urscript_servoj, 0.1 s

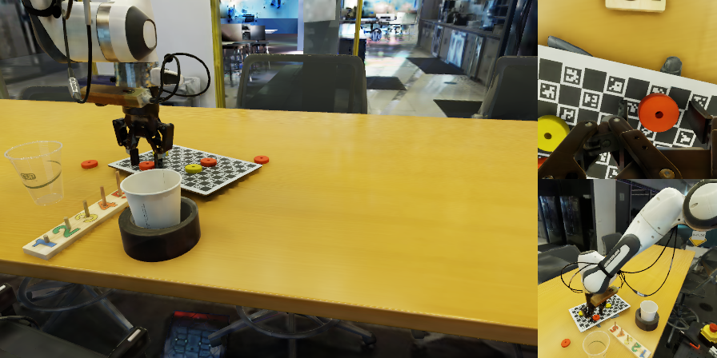R joints -1 32 18 -111 -13 137 21, 573 169 30, -9 0 -100, -4 100 0, 55. Camera -8 -364 349, 83 34 -44, 38 -93 -1
servoj([-0.0246, 0.5525, 0.3142, -1.9425, -0.2292, 2.3859, 0.3750])
rq_move(87)

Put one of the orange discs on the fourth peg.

servoj([-0.0042, 0.5541, 0.2957, -1.9443, -0.2328, 2.4032, 0.3790])
rq_move(85)
